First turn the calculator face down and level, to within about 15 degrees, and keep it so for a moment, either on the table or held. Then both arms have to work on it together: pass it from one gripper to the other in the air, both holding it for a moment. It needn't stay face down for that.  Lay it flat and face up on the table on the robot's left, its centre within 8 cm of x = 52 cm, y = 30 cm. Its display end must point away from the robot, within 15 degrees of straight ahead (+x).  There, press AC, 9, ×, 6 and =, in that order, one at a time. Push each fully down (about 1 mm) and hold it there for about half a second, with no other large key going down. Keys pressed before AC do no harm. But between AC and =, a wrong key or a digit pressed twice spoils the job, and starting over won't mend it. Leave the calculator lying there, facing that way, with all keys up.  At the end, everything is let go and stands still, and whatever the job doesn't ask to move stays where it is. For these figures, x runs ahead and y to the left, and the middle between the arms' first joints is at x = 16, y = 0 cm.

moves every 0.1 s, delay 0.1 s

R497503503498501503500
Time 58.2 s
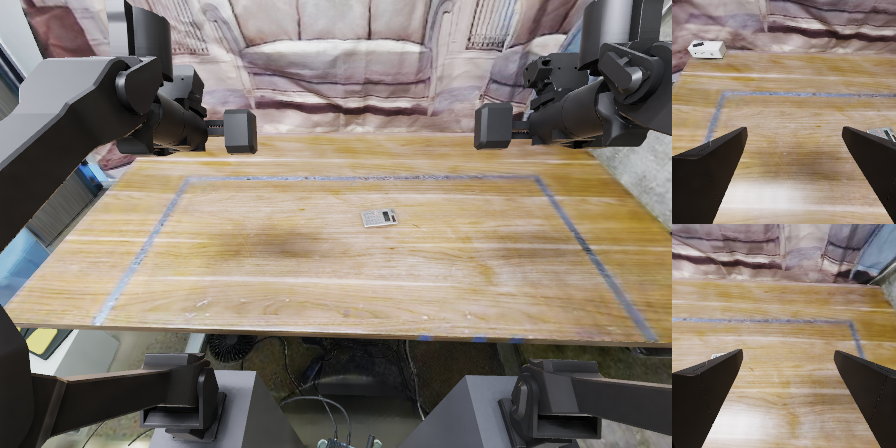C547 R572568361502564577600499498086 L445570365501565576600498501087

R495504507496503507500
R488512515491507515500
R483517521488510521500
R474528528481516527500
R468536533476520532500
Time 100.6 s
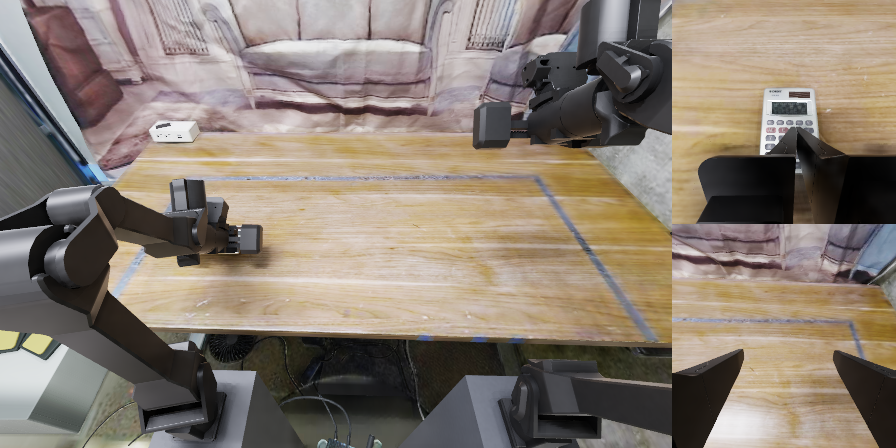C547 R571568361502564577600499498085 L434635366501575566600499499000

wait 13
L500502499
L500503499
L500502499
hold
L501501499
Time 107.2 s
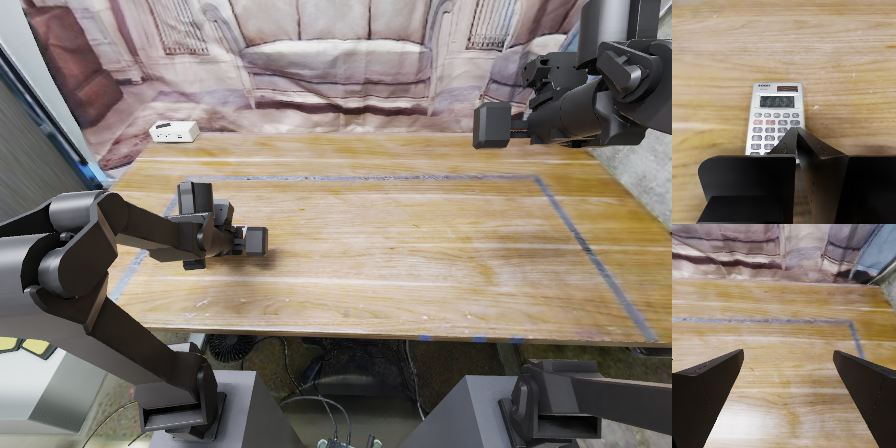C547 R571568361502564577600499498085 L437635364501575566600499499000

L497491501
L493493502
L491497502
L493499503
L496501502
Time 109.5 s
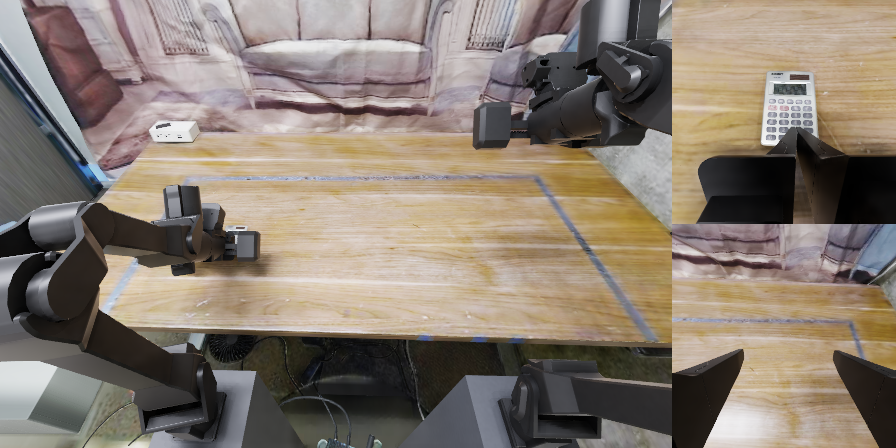C547 R571568361502564577600499498085 L434634360501576565600499500000

L500505501
L500503501
hold
hold
hold
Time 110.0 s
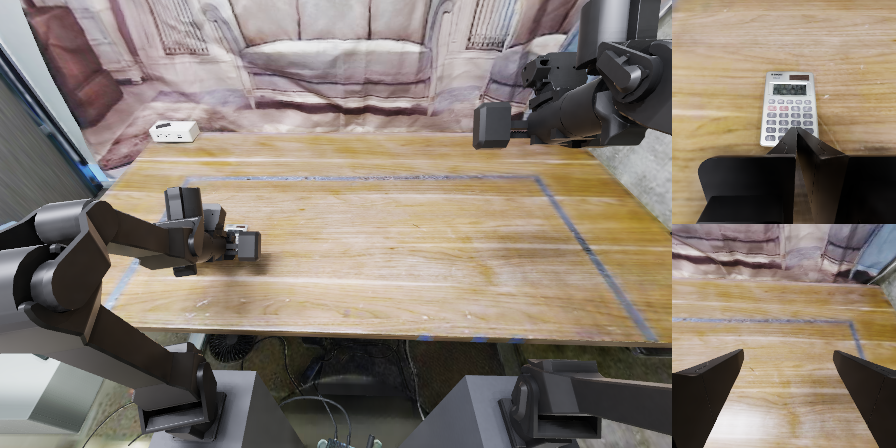C547 R571568361502564577600499498085 L434635361501575566600499499000

hold
L500501498
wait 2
L500502499
hold
L500497499
L500494499
L500490500
L500487500
L500479498502500500540
L501473495502501500540
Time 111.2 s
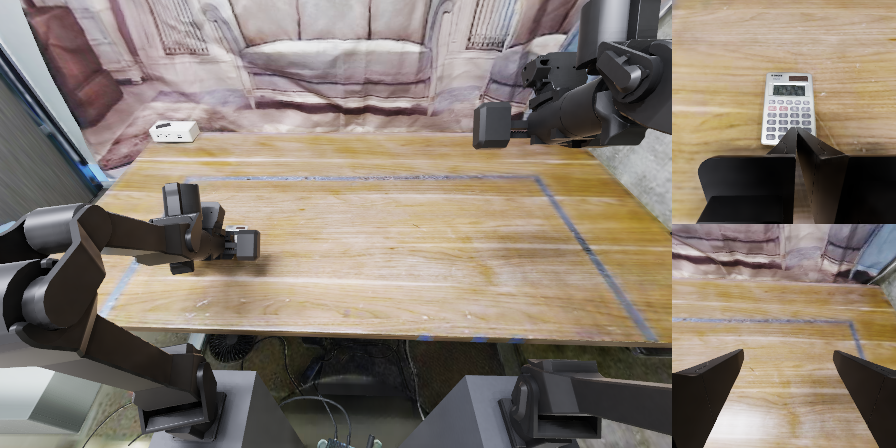C547 R571568361502564577600499498085 L434632359501577564600499499004

L502468491501500500540
L503465487501500500540
L503467485501500500537
L504471486501500500526
L502481491501500500505
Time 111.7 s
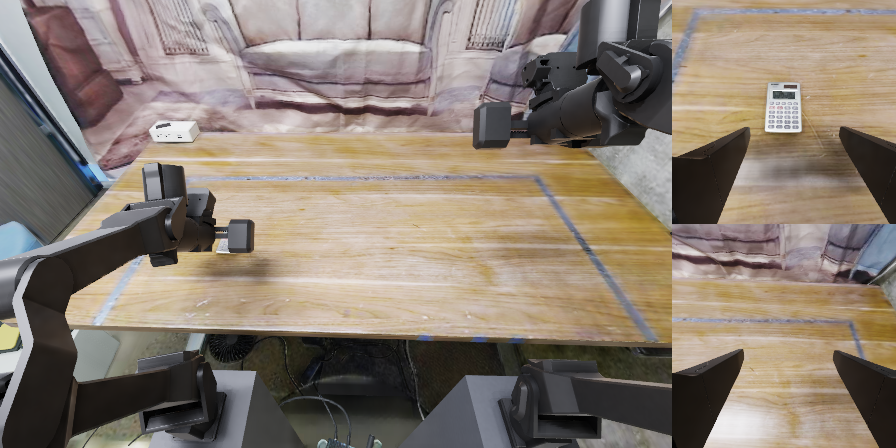C547 R571568361502564577600499498085 L436618353502577564600499499084

L500490497
L500495500
L500496501
L500495502
L499497502
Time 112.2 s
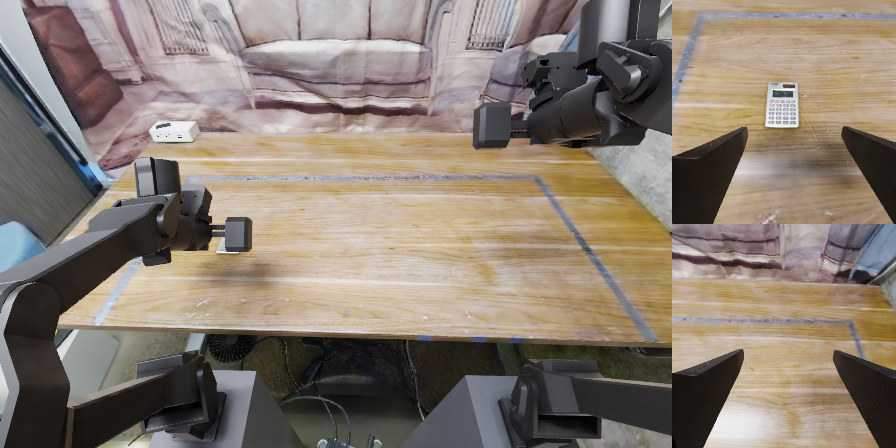C547 R571568361502564577600499498085 L436615351502577564600498499086

L500496502
L500497501
L500498501
hold
hold
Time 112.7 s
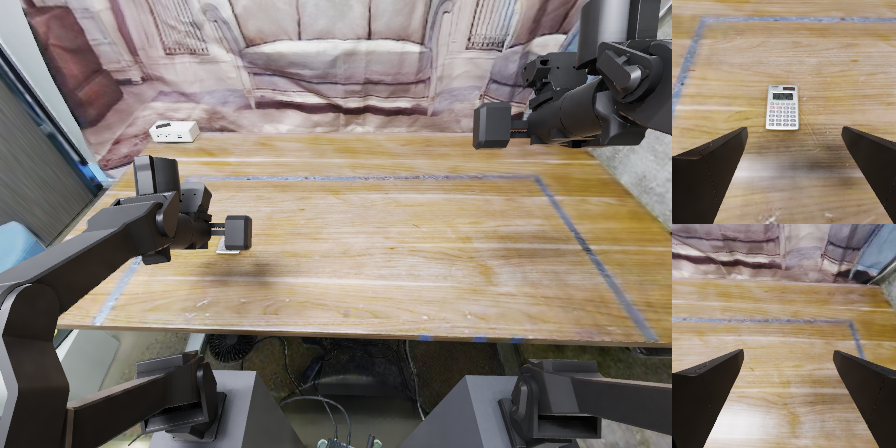C547 R571568361502564577600499498085 L436614351502576565600499499086

hold
hold
hold
hold
hold
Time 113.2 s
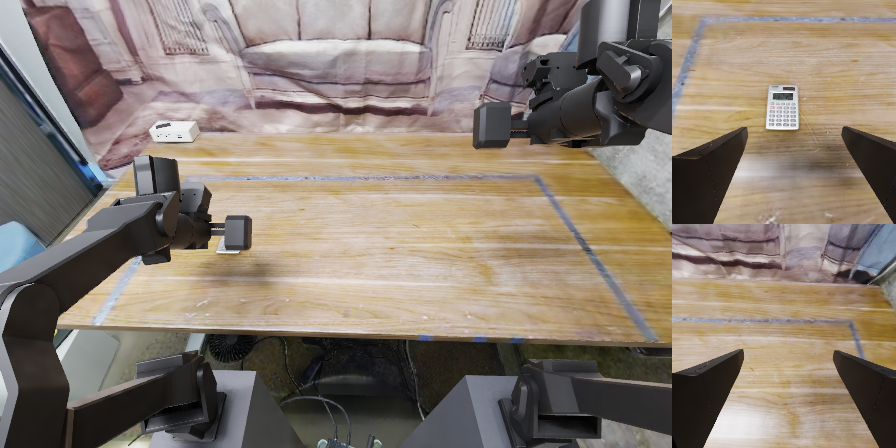C547 R571568361502564577600499498085 L436614351502576565600499499086

hold
hold
hold
hold
hold
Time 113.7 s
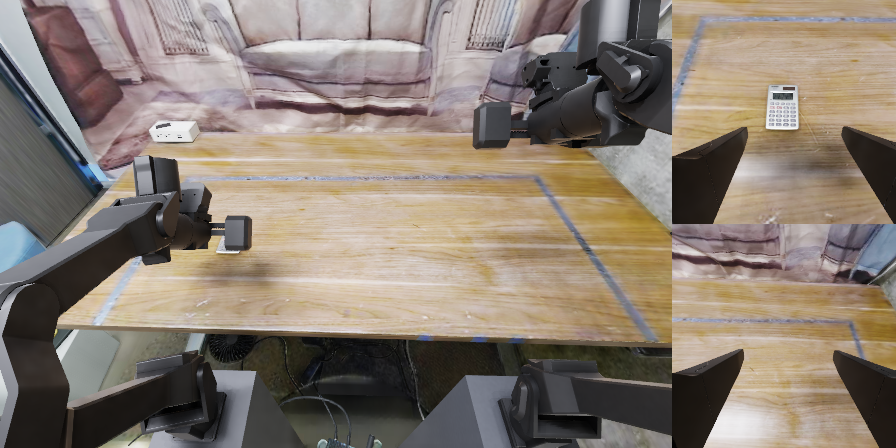C547 R571568361502564577600499498085 L436614351502576565600498499086

done
